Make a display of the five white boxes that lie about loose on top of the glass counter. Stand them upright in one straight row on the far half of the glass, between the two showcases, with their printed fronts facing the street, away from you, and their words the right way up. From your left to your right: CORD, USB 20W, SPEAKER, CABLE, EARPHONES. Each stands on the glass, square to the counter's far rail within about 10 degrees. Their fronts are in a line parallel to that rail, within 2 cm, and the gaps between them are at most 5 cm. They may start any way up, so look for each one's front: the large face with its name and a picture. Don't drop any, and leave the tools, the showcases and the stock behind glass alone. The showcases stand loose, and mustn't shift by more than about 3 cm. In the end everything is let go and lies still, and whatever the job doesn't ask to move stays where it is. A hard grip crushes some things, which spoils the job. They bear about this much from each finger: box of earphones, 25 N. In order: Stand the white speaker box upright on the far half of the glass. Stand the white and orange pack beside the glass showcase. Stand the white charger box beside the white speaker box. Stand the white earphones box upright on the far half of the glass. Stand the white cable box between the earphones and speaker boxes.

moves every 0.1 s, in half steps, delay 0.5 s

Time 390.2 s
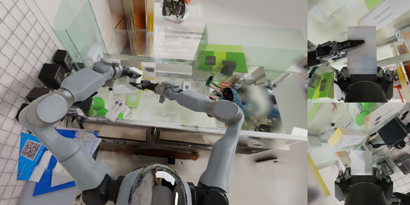C564 R465725399411524539454447429067e589660315 L476714411548573549421511561073e411617295

R541490477
R554492469502498500500
R550494482
R543498477510498498500 L495500509504498499490
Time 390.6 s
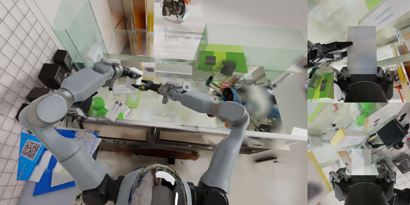C564 R472724396412525539454447429093e594659312 L476715410548573549422511561073e411617295

R547496466519496495500 L491504518508494497490
R559502466525498494500 L479514532515486494490
R553502465527498494500 L472522541521480493490
R549506464525498494500 L468526542525478492490
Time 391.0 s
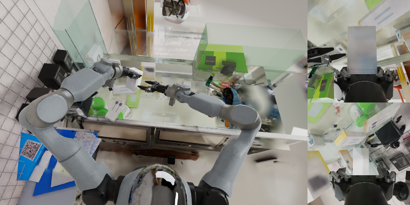C564 R482721392411524540454448428093e604657307 L476714411548573549421511561073e411617295

R545502466525498494500 L468526542525476492490
R545504466525498494500 L470526539525476492490
R545504466525498494500 L474524539525476492490
R546504468523498494500 L478524538525476490490
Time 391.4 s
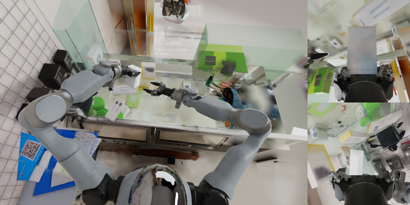C564 R491719387411520541454461420093e611655301 L473714417546566560417507556073e409619296

R544502469523500494500e542520461 L482524539525476490490
R544502469525500494500e550530456 L490526536525476492490
R540500469522500497500 L497526533523480492490
R525502480512500498500 L501522520514488496490e499552531
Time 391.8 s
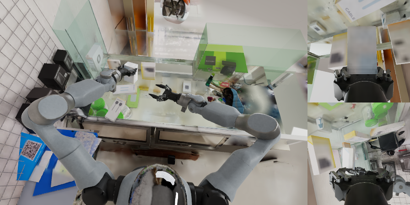C564 R500719381411516543454480413093e618654295 L465716427537549579409502541073e407626300

R518504485510500498500e528530473 L498524511508492499490e485548519
R516500485512500498500e530538471 L497522509506494497490
R518502489508500501500 L501530504504496497490
R512502488506500499500 L501522506
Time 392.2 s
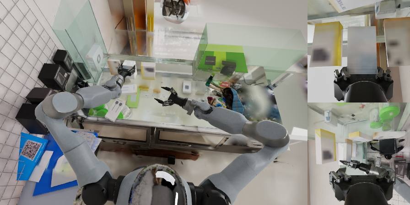C564 R508719375411512545455498411093e625657288 L461719436524530592403502525073e409634308

R511502490506500499500e519526479 L505516505502500500490e479540505
R507502493e519532479 L505508503e467540497
R507502495502500500500 L496512501
R507502493 L500510500
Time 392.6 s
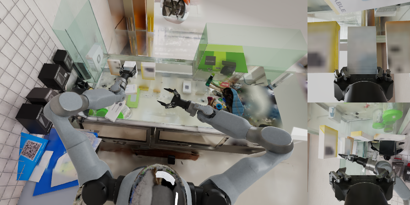C564 R512719373411509546455507411093e630662283 L461724438519524595402503519073e409643313

R509504491504500499500 L500512498
R509502491506500499500e515528479 L502512498e475534498
R511506490506500499500e517532477 L502514500e471542495
R507502495 L496512501
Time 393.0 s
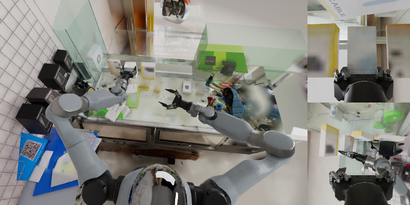C564 R514719372412508546455510411093e633665280 L461726439518522596402503518073e407648314

R501502496 L500504500
hold
hold
hold
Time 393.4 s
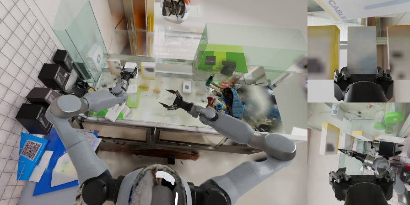C564 R515719370411507546455514412093e635668277 L461728439519522596402503519073e404652314

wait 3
L500506498
L500508498
L500510498
L500510500e483530497
L500510502e479536495
L496510501
L500508500
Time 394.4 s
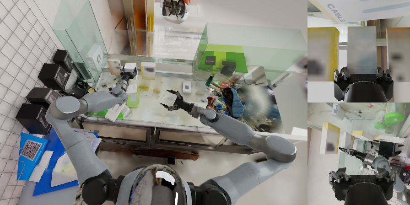C564 R516719370411506546455515412093e636670276 L461729439519522596402503518073e402655314

L500512500
L500500500
L500500500
hold
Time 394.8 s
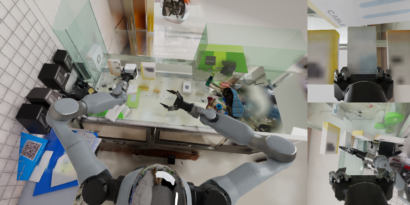C564 R516719370411506546455515412093e636670276 L461731439519522596402503518073e400659313

hold
hold
L500502498500500500518
L500502498502500500518
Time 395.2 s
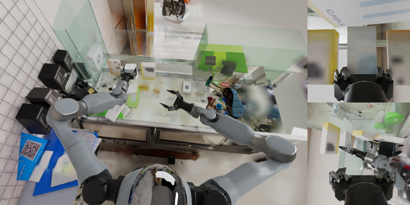C564 R516719370411506546455515412093e636670276 L461731439519522596402503518073e400660313

L500500498502500500516
L499504496500500500506e483522493
L498500486e473522484
L494498477
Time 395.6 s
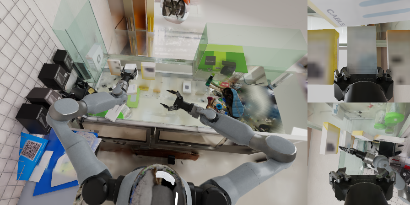C564 R516719370411506546455515412093e636670276 L461731439518522596402503518073e400660313

L497488454
L494482436
L497490454e460512468
L500492451e458518464
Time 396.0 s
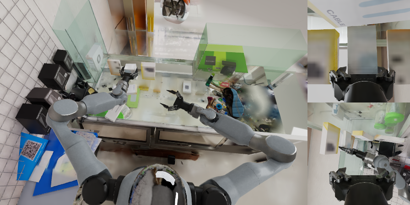C564 R516719370411506546455515412093e636670276 L461731439519521596402503518089e398661312

L492488438498500500500
L496490452
L498498452490506504500
L486508439483508507500e452498441
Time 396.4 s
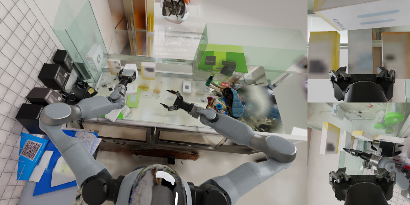C564 R516719370411506546455515412093e636670276 L459729430518522596402503518089e392660307

L487504456488504504500e462504453
L493510455485506504500
L487516445475510510500
L483512456481508507500
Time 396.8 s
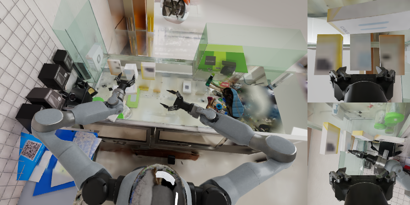C564 R516719370411506546455515412093e636670276 L457728420519524595402503518089e385662300

L487512456481508507500
L481522442475510510500
L483510454481508507500
L483512454481506507500
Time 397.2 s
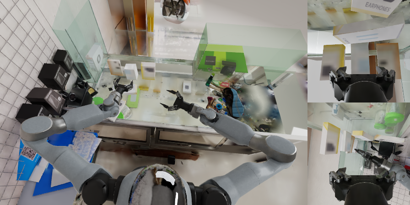C564 R516719370411506546455515412093e636670276 L454732410521538590403501522089e378661290

L479516445477508510500
L482512452481508507500
L482512452481508507500
L477516443477508508500
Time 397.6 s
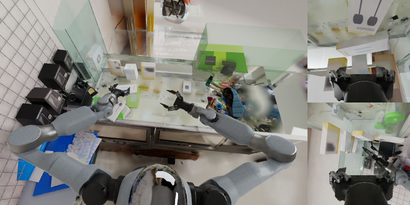C564 R516719370411506546455515412093e636670276 L450737400524554581404500528089e372661280

L478512451479506507500
L479508459483506507500
L482506462485506506500
L482506466488504504500
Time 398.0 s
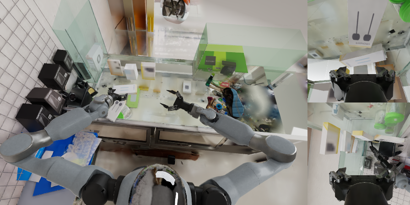C564 R516719370411506546455515412093e636670276 L447741389525568569406500534089e368663272

L486504476490504504500
L487504480493504505500e499490492
L489500492e501484496
L491500493497502505500
